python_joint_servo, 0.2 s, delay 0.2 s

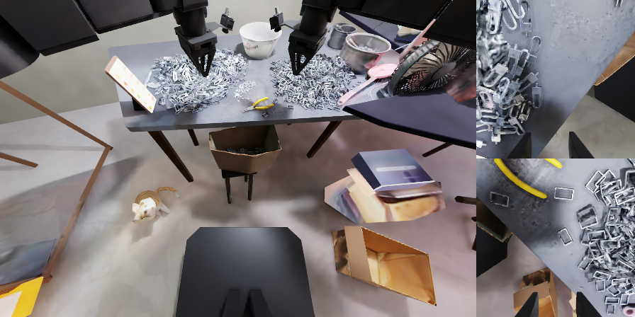R joints -91 29 92 -73 -91 11 88, 652 -146 145, 1 0 -100, 82 -57 1, 25. L joints 91 -26 -92 72 91 -10 -88, 653 126 143, 0 0 -100, -82 -57 0, 25. Torso joints 131. Base. Camera 218 23 391, 50 1 -87, 0 -100 -1
right.servo_j([-1.591, 0.498, 1.610, -1.268, -1.581, 0.194, 1.542])
right.gripper.move(0.025)
left.servo_j([1.586, -0.454, -1.608, 1.249, 1.592, -0.172, -1.544])
left.gripper.move(0.025)
torso.move(0.131)
base.move(0.000, 0.000, 0.000)

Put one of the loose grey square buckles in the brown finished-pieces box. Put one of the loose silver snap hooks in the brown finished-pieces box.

right.gripper.move(0.026)
base.move(0.018, 0.001, 0.000)
